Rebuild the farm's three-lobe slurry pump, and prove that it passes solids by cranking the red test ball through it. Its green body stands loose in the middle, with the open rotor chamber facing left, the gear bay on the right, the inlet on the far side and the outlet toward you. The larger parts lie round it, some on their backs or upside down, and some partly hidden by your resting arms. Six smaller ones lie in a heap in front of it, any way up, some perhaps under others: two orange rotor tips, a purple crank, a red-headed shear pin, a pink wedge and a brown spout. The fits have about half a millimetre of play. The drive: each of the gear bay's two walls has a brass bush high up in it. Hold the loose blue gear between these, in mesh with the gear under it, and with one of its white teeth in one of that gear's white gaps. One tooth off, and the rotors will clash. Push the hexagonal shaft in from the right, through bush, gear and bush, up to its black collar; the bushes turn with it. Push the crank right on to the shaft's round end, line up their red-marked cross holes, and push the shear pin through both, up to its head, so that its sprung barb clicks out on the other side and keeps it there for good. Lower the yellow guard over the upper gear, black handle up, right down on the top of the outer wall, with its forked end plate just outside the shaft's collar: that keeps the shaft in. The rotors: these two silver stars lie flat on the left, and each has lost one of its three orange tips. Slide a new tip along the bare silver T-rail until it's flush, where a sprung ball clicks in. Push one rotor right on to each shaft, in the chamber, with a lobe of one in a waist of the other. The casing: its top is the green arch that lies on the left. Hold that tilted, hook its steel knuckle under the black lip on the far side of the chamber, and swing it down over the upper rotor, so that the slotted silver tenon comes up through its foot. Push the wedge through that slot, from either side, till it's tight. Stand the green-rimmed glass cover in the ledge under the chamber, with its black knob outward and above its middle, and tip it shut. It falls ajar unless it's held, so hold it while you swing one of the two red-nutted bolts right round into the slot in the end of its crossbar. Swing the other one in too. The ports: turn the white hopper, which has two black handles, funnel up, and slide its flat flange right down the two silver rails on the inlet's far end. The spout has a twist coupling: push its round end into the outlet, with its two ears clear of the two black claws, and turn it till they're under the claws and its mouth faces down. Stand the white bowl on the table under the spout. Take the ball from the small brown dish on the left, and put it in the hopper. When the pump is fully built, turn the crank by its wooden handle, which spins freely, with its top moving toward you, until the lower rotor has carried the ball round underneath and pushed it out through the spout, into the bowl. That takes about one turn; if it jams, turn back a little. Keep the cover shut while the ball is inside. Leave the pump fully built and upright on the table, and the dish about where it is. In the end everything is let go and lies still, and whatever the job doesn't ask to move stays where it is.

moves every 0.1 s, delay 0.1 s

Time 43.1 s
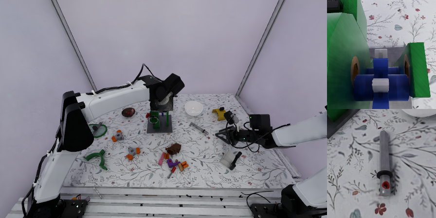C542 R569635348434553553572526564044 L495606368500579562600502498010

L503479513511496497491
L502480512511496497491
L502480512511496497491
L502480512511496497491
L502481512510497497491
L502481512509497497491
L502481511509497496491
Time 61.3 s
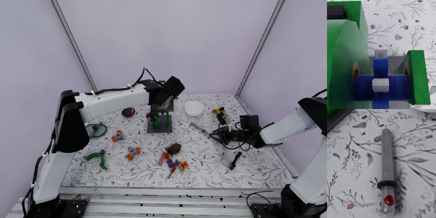C542 R563641352433554551571527565044 L495606370499573568600500501010

R492505517503503500500 L502497507
R494504514502503500500 L502497507
R494504513502503500500 L502499507
R493504512502502500500 L502501506
R493505512 L502504504
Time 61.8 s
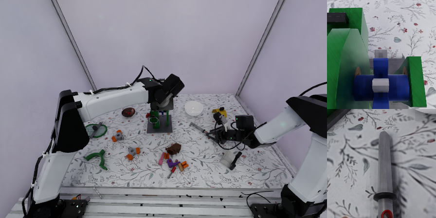C542 R560644355433553552572526564044 L495604370500573569600499501010

R493506511 L502506503
R495504510 L502507502
R496502509 L502507502
R497501508 L502505502
R497501507 L502502501
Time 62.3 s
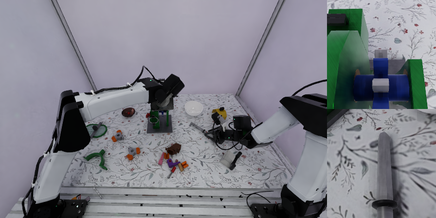C542 R559645356433553553572526565044 L495605371499573568600500502010

R497501506 L502499501
R497502506 L501498501
R498501505 L501498501
R500501504 L501499501
L501499500
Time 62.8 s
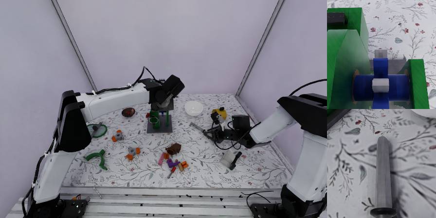C542 R558645358434552554572525564044 L495605371499573569600500502010

hold
hold
hold
hold
hold
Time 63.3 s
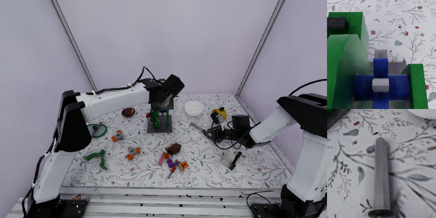C542 R558645358434552554573525564044 L495605372499572570600500502010

hold
R500501499499500500460
R500501499499500500460
R500501499500500500473
R500500499500500500487
R500500499500500500487
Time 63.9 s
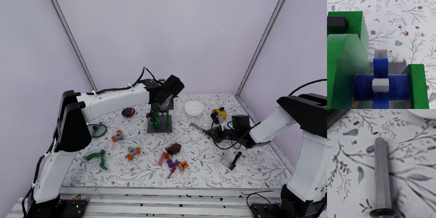C542 R558645358434552554573525564014 L495605372499572570600499502010

R500500499500500500487
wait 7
L499498499
L499498499
L500498499
L499498500
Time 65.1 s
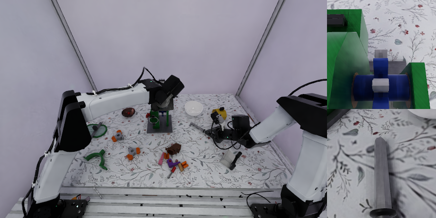C542 R558645358434552554573525564014 L495606372499573569600499502010

L499497500
L499497500
L499497500
R500486499 L500497500
R500470499 L500496500
R500470500 L500496500
R496464504508497498490 L500496500
R493468507514494495490 L500496500
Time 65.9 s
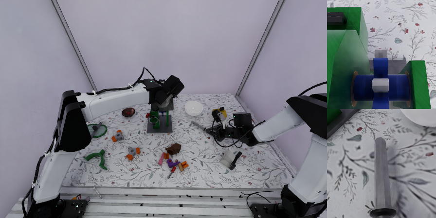C542 R558640358435552555573525564014 L495606372499573568600499502010

R490474509518491493490 L500495500
R489472513524489491490 L500496500
R489469516528488491490 L500496500
R488464521532488491490
R487462523535487491490
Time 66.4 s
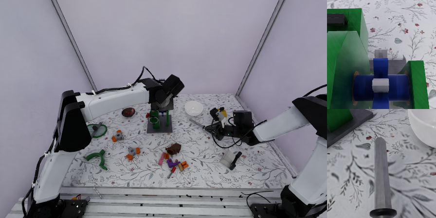C542 R556636358434549556568510572014 L495605371499573568600500502010

R486461524536487491490
R486462524536487491490 L500498501
R485465523535487491490
R485468521534486491490
R484469519533486491490
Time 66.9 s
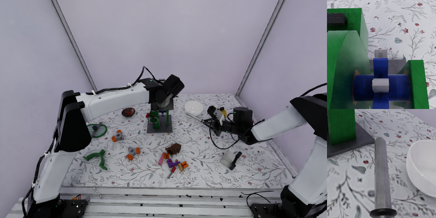C542 R553628364431537562558478578014 L495605371499573568600500502010

R483467518534485491490
R482467517534484491490
R482467516534484491490
R483468515533484491490
R483468514533484491490
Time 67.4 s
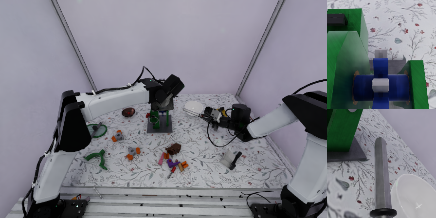C542 R549622369426526562543448573014 L495605371499573568600500502010

R483468513533484491490
R483469513533485491490
R484471512533485491490
R485472511532485491490
R485472511532485491490
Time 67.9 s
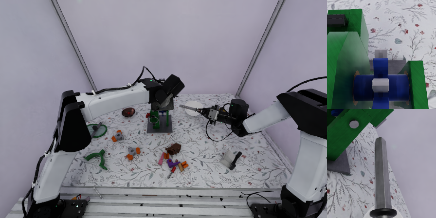C542 R544615374419514557525421556014 L495605371499573569600500502010

R485472511532485491490
R485474510531486491490
R488480507524489493490
R488485503517492495490
R487490501511494497490
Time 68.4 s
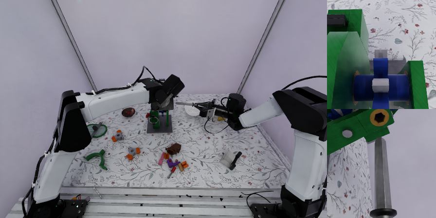C542 R540609377414508550512407535014 L495605371499573569600500502010

R486492501508495499490
R485493501506496499490
R486493502505497500490
R487491503506498500490
R489490505506499500490
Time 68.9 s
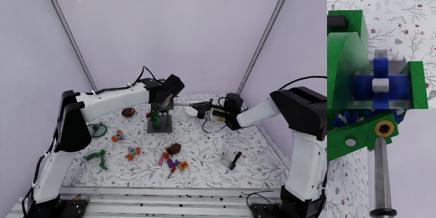C542 R536609376412507546509405531014 L495605371499572569600500502010

R493491505505499500490
R496491506505500500490
R498491507505500500490
R498491507505500500490
R498491507505500500490
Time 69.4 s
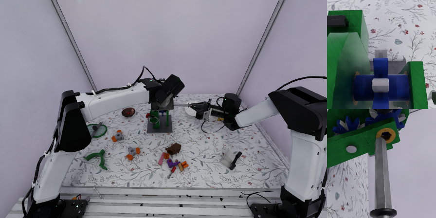C542 R534609375411507545508405531014 L495605371499572569600500502010

R499493506504500500490
R499496503
hold
hold
hold
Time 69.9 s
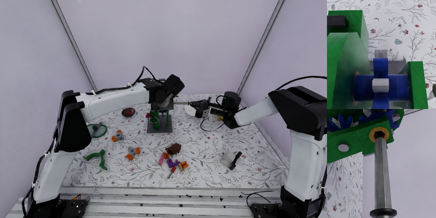C542 R533607377411505545508404527014 L495605371499572569600500502010

hold
L500498500
L500495500
L500493499
L500491499
L500495499502501500491
L500499499505501501491
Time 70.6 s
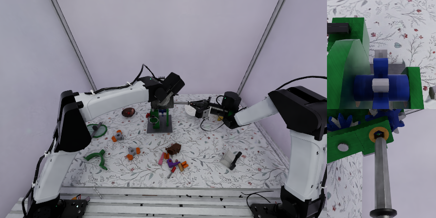C542 R533607377411505545508404527014 L495602372499571570600499502010

L500503499508501501491
L500504500511501502491
L500505501513501502491
L500505503515500503491
L500504504515500503491
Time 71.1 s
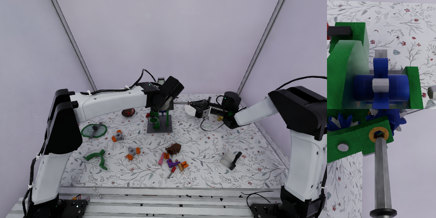C542 R533607377411505545508404527014 L495603372500564577600497502010

L500503505516500503491
L499502505516500503491
L499501505516500502491
L499499504512500502491
L499498503508500502491
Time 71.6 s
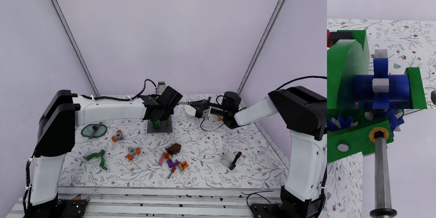C542 R533607377411505545508404527014 L495605373499548588600498502010

L499497501504501502491
L499500499502501503491
L499503498500502503491
L499505498500502503491
L499506497499502503491
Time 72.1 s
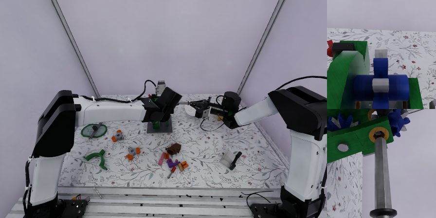C542 R533607377411505545508404527014 L495603374498544590600497503010

L499505497499501503491
L500504498
L499503499
L499503499
L499503499
L499503499
L500506499
L500508499
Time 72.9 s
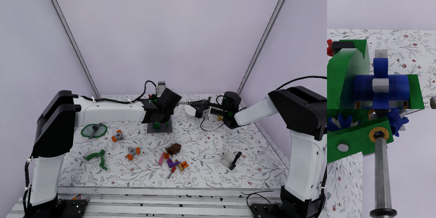C542 R533607377411505545508404527014 L495604373499544590600499502010

L500509499
L500512499
L500513500
L501513501
L501511502498500499491
L501510502496500499491
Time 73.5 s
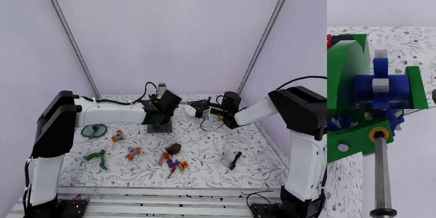C542 R533607377411505545508404527014 L495605373499545589600500501010

L501510501494500499491
L501510501492500499491
L502507501490500499491
L502506502489500498491
L503507501487500498491
